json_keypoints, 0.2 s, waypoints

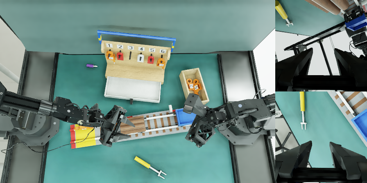R -78 -182 206, -19 44 -88, 78 -48 -40, 32. L -61 43 176, -14 -78 -61, 86 -40 31, 38. Camera -198 26 1035, 33 -2 -94, -1 -100 1
{"right": {"points": [-55.2, -234.6, 311.6, -97.8, -169.9, 216.4, -57.5, -194.7, 195.6]}, "left": {"points": [-43.9, 136.7, 248.5, -35.5, 31.2, 184.8, -85.8, 54.3, 166.6]}}

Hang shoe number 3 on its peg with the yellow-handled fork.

{"right": {"points": [-53.5, -231.5, 309.0, -95.1, -166.6, 213.4, -54.7, -192.0, 192.7]}, "left": {"points": [-64.5, 115.6, 236.3, -62.7, 18.4, 160.5, -110.9, 44.3, 147.1]}}
